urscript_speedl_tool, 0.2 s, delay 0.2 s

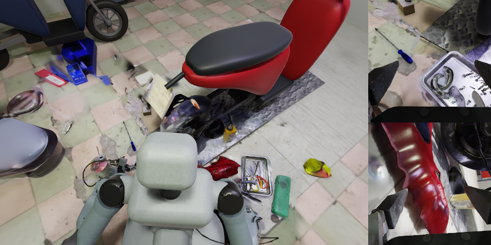R 286 1363 350, -36 42 83, 8 -87 48, 82. L -349 1244 486, 25 56 79, 95 0 -31, 101. Camera 1485, 1 85 53, 100 -1 0

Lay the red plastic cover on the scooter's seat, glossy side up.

speedl(in_tool([-0.015, -0.053, 0.089, -0.01, 0.00, -0.03]), a=5) # right
rq_move(54) # right
speedl(in_tool([0.000, 0.000, 0.000, 0.00, 0.00, 0.00]), a=5) # left
rq_move(0) # left
